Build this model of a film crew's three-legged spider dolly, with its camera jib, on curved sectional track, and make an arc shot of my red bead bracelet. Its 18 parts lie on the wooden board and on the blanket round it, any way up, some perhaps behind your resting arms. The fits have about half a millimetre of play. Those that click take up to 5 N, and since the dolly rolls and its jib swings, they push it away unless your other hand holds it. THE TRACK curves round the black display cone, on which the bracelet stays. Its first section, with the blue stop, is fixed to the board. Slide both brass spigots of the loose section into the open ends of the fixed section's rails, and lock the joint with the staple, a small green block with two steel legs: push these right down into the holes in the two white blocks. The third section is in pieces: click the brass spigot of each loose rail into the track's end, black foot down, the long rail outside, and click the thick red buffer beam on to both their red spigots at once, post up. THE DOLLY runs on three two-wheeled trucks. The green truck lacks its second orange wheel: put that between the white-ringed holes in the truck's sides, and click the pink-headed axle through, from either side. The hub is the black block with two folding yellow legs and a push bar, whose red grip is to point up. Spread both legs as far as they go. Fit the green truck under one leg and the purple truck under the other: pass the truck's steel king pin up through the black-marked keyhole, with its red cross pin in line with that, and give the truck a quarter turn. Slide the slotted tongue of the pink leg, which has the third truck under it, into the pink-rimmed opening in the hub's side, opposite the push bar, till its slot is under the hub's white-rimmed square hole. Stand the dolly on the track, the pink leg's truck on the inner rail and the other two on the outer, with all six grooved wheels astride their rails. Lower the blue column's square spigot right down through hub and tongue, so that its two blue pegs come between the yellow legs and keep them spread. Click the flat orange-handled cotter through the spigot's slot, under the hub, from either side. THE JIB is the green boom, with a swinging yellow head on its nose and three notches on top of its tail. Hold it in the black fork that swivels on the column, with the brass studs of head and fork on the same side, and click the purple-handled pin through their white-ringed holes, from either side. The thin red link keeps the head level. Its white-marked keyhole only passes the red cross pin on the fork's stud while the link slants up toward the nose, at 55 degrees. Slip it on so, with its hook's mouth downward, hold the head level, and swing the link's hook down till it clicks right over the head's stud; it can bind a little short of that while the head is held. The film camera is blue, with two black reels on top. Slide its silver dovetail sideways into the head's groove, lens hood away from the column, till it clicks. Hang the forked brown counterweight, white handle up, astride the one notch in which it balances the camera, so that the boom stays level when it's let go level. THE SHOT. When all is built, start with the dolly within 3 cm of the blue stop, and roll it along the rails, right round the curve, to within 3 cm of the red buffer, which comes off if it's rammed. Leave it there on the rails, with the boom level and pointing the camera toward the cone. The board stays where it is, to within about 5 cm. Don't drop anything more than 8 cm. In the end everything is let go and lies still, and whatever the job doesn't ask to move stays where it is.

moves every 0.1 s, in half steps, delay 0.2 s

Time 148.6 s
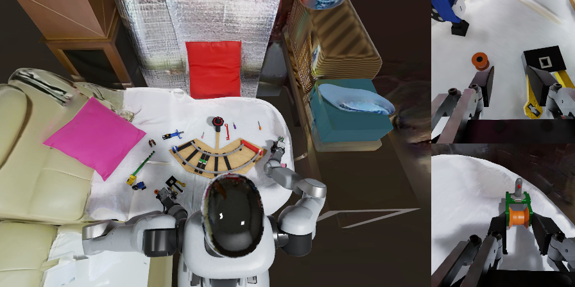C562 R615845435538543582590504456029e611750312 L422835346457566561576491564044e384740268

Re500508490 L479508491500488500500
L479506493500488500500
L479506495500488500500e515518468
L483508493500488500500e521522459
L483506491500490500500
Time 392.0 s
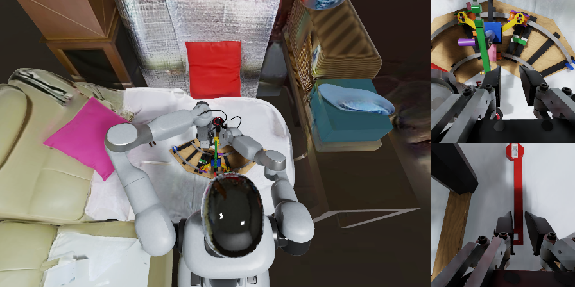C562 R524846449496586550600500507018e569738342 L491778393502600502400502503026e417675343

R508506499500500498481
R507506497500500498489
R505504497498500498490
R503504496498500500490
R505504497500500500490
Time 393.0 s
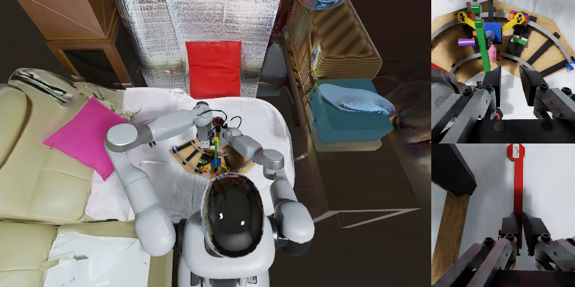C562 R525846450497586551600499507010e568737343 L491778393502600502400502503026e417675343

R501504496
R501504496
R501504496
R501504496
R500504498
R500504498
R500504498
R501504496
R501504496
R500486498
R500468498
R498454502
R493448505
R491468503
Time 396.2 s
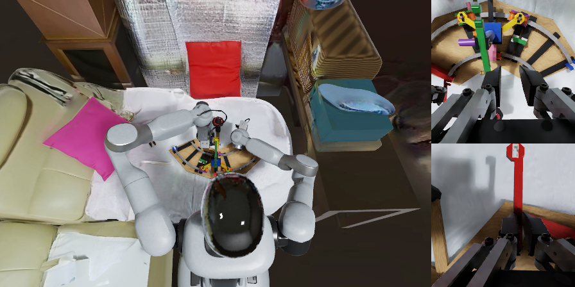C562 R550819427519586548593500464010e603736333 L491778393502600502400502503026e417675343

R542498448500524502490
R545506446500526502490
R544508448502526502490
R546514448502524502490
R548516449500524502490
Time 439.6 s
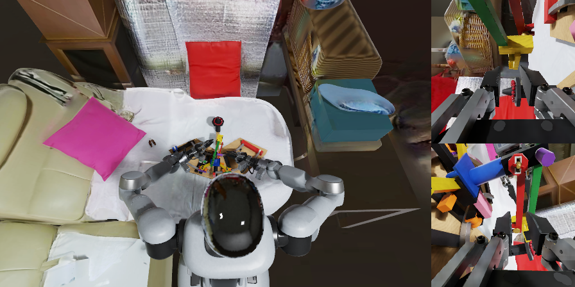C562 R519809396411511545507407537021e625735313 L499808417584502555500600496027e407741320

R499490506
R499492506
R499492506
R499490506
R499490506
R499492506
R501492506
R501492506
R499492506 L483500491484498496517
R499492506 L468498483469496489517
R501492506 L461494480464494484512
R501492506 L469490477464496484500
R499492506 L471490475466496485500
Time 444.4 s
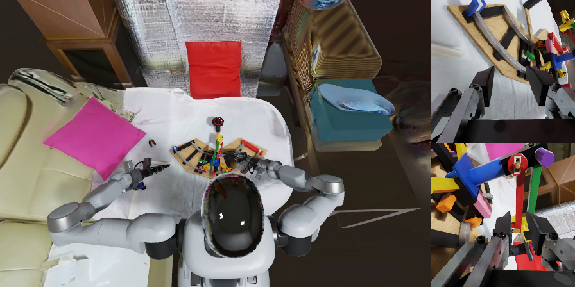C562 R519808396411511545507407537021e625735313 L429813377563558551571430493043e371705276

R499492506 L468506483473478490500
R499492506 L468506483472478488500
R501492506 L466506485474476488500
R501492506 L462506486473474490500
R499492506 L477504490484486496500
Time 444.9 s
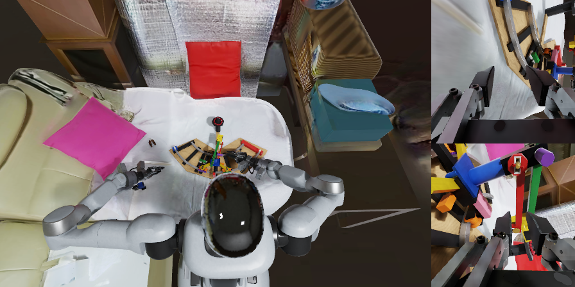C562 R519808396411511545507407537021e625735313 L421815372559565548560425527043e371703273

R499492506 L481502493486488496500
R501492506 L479502493483484493500
R501492506 L475502492485486494500
R499492506 L484502498492492497500
R499492506 L486502498492492499500
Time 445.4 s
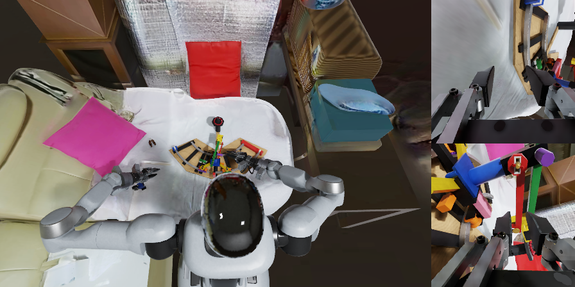C562 R519808396411511545507407537021e625735313 L416816368557569545551427546043e371701271

R501492506 L486500496490492496500
R501492506 L486500498492492497500
R499492506 L486502500492492497500
R499492506 L486502496490492496500
R501492506 L486502498490492496500
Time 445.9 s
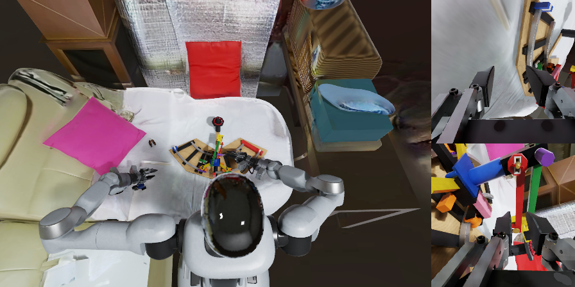C562 R519808396411511545507407537021e625735313 L414817367556570544545430555043e371700271

R501492506 L490500500496494499500
R499492506 L495498503
R499492506
R501492506
R501492506
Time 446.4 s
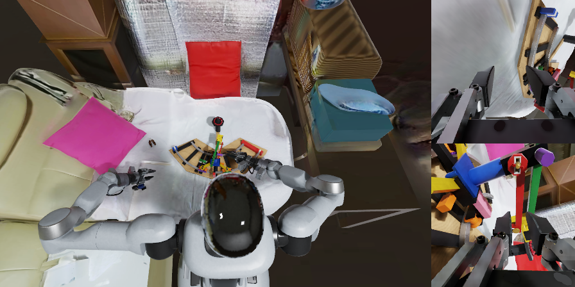C562 R519808396411511545507407537021e625735313 L412817367555571543542432559043e371700270

R499492506
R499492506
R501492506
R501492506
R499492506
R499492506
R501492506
R501492506
R499492506
R499492506
R501492506
R501492506
R499492506
R499492506
R501492506
R501492506
R499492506
R499492506
R501492506
R501492506
R499492506 L485504492489490494500
R499492506 L472506484477478490500
R501492506 L462510482475474492500
R501492506 L464510482477472490500
R499492506 L463514480489478494500
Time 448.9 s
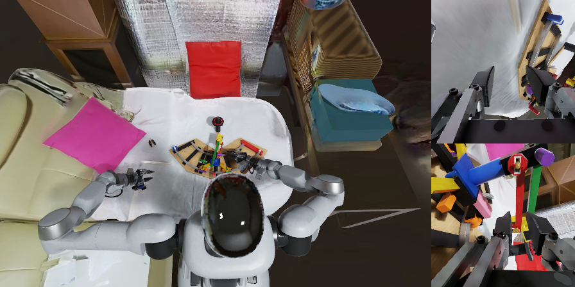C562 R519808396411511545507407537021e625735313 L407818364554574541527439574043e371700269

R499492506 L474512486494488499500
R501492506 L472500486486486498500e522606400
R501492506 L500496502488490496500e527630405
R499492506 L480500487481476491500e562698364
R499492506 L437506464473460492500e599742343
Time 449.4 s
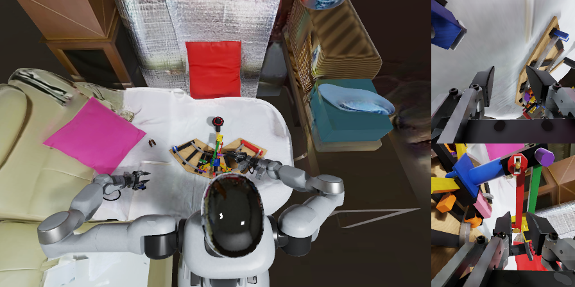C562 R519808396411511545507407537021e625735313 L408819365553574540523441578043e373708265

R501492506 L399506448467444491500e627754346
R501492506 L363508428461434490500e640734364
R499492506 L361510418465440493500e624676392
R499492506 L379516417465444491500e596618428
R501492506 L424516444471454489500e557562470
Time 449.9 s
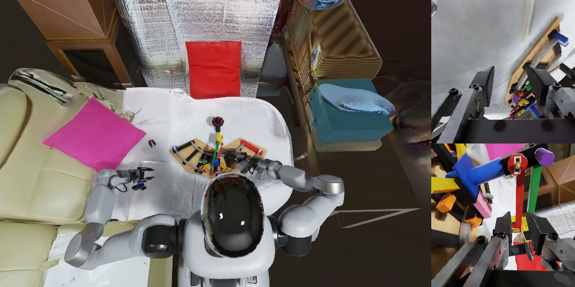C562 R519808396411511545507407537021e625735313 L404820364550578538503454589043e384737254

R501492506 L459508477479466491500
R499492506 L481502495491482495500
R499492506 L483506493490484496500e519522507
R501492506 L481508491487480494500e522528512
R501492506 L481506493489480494500
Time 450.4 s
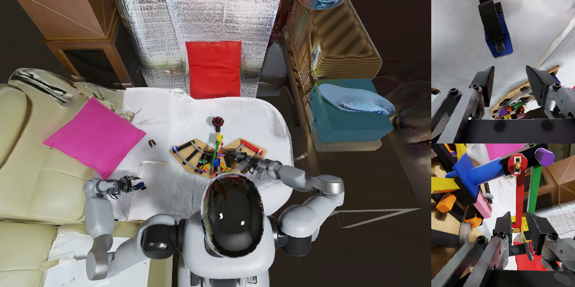C562 R519808396411511545507407537021e625735313 L392823355544582536475472593043e395751248

R499492506 L486502498494490497500
R499492506 L490504496494492497500
R501492506 L489504494492490497500e514518512
R501492506 L489504494492490497500e516520513
R499492506 L490504498494488497500
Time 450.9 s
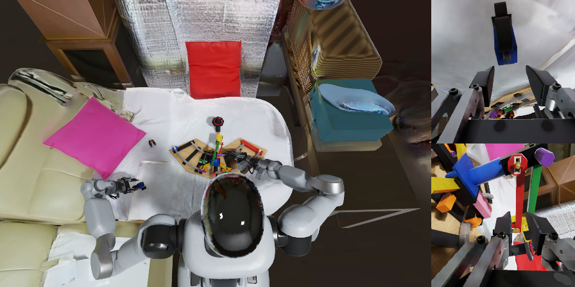C562 R519808396411511545507407537021e625735313 L388824353543583535463481591043e398754249

R499492506 L486504496492490497500
R501492506 L489504494492492497500
R501492506 L492502499496494499500
R499492506 Le508508503
R499492506 Le508508503
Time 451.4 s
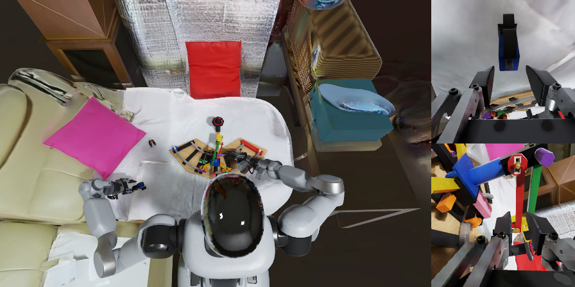C562 R519808396411511545507407537021e625735313 L386825352542584534455487588043e399756251

R501492506
R501492506
R499492506
R499492506
R501492506
R501492506
R499492506
R499492506
R501492506
R501492506
R499492506
R499492506
R501492506
R501492506
R499492506
R499492506
R501492506
R501492506
R499492506
R499492506
R501492506
R501492506
R499492506 L504518503
R499492506 L505532505
R501492506 L510536504500500498500
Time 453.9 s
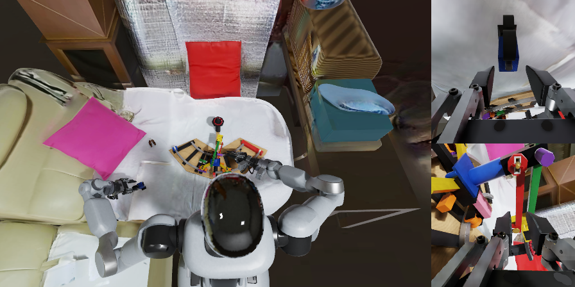C562 R519808396411511545507407537021e625735313 L386827353542584534455486588043e401758252

R501492506 L506526503
R499492506 L504520503e512512512
R499492506 L506518503e512514512
R501492506 L507514505
R501492506 L503512505
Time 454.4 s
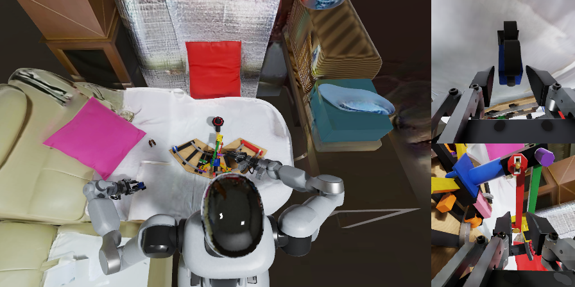C562 R519808396411511545507407537021e625735313 L388833354542584534455487588043e403760253

R499492506 L503512505
R499492506 L506514503
R501492506 L506514503
R501492506 L504510501
R499492506 L502504500498500498460
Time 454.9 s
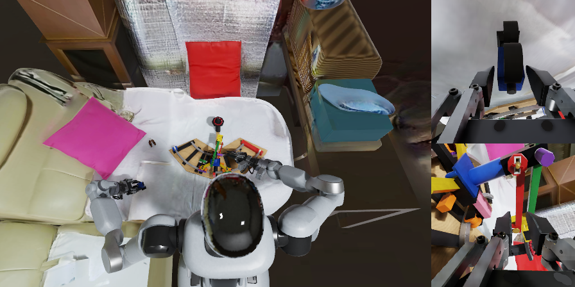C562 R519808396411511545507407537021e625735313 L389835355542584534455486588043e404761255

R499492506 L500502500500500498460
R501492506 L500502500500500500468
R501492506 L498500498500500500473
R499492506 L498500498500500500473
R499492506 L498502498500500500473
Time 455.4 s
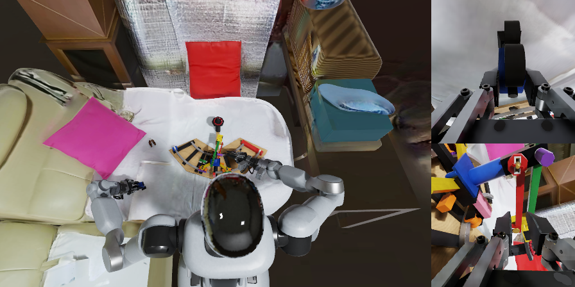C562 R519808396411511545507407537021e625735313 L389836355543583534455487588028e404761255

R501492506
R501492506
R499492506
R499492506
R501492506
R501492506
R499492506
R499492506
R501492506
R501492506
R499492506
R499492506
R501492506
R501492506
R499492506
R499492506
R501492506
R501492506
R499492506
R499492506
R501492506
R501492506
R499492506
R499492506
R501492506
R501492506 L500476500
R499492506 L500454500
R499492506 L499438506
R501492506 L499438508
R501492506 L501462506
R499492506 L501484506
R499492506 L502496502
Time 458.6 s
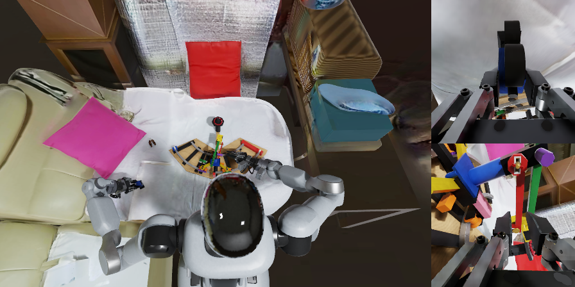C562 R519808396411511545507407537021e625735313 L389825355543584534455487588028e402759253

R501492506 L502496502
R501492506 L502496502
R499492506 L502496502
R499492506 L502496502
R501492506 L502496502
R501492506 L502496502
R499492506
R499492506
R501492506
